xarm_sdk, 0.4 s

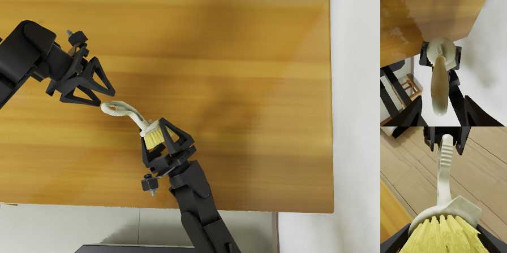R 462 -56 159, 76 53 37, 12 -68 73, 65. L 500 39 255, -34 -70 -63, 24 -71 66, 46. Camera 243 -145 1019, 25 1 -97, 3 -100 0
right.set_servo_cartesian([462.1, -56.4, 158.9, 63.2, -35.6, 141.2])
right.set_gripper_position(554)
left.set_servo_cartesian([499.9, 39.2, 254.8, 133.7, 24.6, -4.6])
left.set_gripper_position(388)

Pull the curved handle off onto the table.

right.set_servo_cartesian([462.1, -56.6, 158.9, 63.0, -35.6, 141.2])
right.set_gripper_position(212)
left.set_servo_cartesian([489.2, 25.0, 238.9, 133.2, 25.6, -5.3])
left.set_gripper_position(389)
